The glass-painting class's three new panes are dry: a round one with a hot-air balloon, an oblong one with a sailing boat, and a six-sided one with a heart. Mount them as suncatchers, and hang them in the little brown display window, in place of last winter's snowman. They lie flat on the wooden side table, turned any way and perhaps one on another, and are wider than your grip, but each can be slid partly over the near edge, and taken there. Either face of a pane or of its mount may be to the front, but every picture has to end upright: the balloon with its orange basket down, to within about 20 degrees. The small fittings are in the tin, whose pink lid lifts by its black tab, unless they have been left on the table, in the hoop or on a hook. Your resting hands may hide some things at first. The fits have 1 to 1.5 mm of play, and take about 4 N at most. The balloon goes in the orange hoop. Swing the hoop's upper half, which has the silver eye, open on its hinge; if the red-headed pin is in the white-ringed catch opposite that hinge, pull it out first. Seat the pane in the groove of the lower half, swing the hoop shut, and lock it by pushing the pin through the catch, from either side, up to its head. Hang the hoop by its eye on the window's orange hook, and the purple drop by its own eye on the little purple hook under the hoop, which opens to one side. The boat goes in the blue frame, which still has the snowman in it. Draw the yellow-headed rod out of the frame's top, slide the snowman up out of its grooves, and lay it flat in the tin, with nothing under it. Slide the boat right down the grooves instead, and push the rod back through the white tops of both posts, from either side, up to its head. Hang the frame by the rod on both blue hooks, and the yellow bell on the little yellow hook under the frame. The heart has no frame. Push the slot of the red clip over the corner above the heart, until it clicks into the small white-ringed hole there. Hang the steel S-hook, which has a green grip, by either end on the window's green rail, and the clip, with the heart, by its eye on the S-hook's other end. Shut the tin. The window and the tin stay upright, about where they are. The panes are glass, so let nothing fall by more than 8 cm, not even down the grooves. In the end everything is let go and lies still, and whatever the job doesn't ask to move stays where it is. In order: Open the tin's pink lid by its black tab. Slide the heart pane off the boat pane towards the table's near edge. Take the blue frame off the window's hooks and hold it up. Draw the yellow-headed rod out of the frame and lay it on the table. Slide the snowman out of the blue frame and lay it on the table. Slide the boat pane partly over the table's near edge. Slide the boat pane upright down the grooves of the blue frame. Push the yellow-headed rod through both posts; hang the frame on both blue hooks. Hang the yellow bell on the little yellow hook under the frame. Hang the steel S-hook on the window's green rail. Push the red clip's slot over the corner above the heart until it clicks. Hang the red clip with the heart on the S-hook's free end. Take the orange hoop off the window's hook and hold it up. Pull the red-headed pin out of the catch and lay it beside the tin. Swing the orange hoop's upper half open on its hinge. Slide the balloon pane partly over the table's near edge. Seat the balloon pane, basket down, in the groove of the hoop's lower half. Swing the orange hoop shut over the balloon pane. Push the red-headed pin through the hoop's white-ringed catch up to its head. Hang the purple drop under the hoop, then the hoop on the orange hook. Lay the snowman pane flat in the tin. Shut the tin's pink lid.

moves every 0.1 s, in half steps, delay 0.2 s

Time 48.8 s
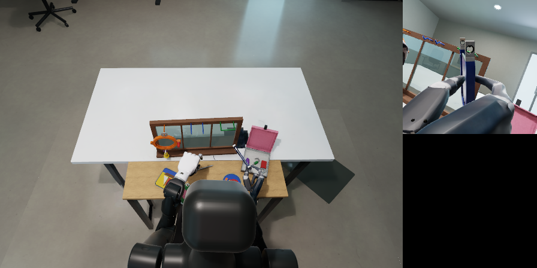C556 R555746368460465585588461526012e570791273 L501757380534582547533443575024e460786307

R503504495501532484493e437502494 L569444490533528515500e478474548
R500504500499520490493e442502490 L545460494522518510500e473480537
R497508498499518494493 L545462494522518510500
R495506497502524487493 L558456493528522512500
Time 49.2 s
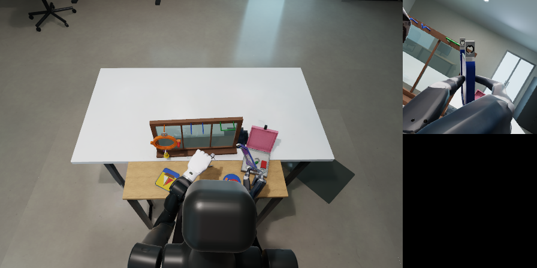C556 R557745367475467591587451506012e563792272 L512750379534576556550435557024e459783313

R501504498501520491493 L549464492522518510500
R502504501499518490493e455498499 L552464491522518510500e484470542
R504500498502526487493e447496501 L563462492527520510500e481462550
R497504498500518493493 L553466492524518511500
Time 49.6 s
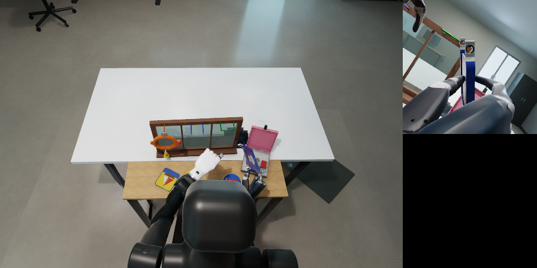C556 R558746366485469594581442494012e556792272 L521745379536571561560432543024e457779318

R489506502 L556470492522516510500
L566472491523518508500
Re481498497 L571476487522520510500e505460544
Re481498497 L564476487519518508500e500458543
